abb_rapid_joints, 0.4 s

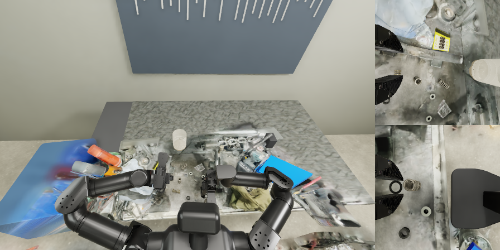R joints -90 -48 97 -128 10 -9 84, 304 -95 86, -1 0 -100, 0 100 0, 24. L joints 46 114 62 -143 166 16 72, 363 159 230, 45 -6 -89, -9 -100 2, 40. Camera -96 62 1199, 67 -3 -74, -1 -100 3
T_ROB_R: MoveAbsJ [-89.8,-47.8,96.8,-128.3,9.7,-8.8,83.6], vmax, fine, tool0;
T_ROB_R: g_MoveTo 23.7;
T_ROB_L: MoveAbsJ [45.6,114.2,62.2,-143.0,165.5,16.3,72.2], vmax, fine, tool0;
T_ROB_L: g_MoveTo 40.2;

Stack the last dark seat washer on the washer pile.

T_ROB_R: MoveAbsJ [-89.6,-36.8,96.0,-122.5,8.7,-3.6,84.2], vmax, fine, tool0;
T_ROB_R: g_MoveTo 15.5;
T_ROB_L: g_MoveTo 40.7;
